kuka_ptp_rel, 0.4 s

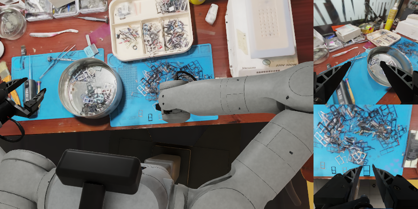R joints -2 -55 -36 -125 151 2 -62, 241 -78 42, 5 1 -100, 15 -99 0, 34. L joints 124 -80 -153 -121 2 30 -83, 252 400 176, 74 -31 -59, -38 -92 1, 82. Camera 135 -145 1019, 11 15 -98, 11 -98 -14

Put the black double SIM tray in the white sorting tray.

R: PTP_REL {A1 0.54, A2 0.23, A3 -1.23, A4 -1.70, A5 0.96, A6 -1.14, A7 0.31}
R: GRIP(34.3)
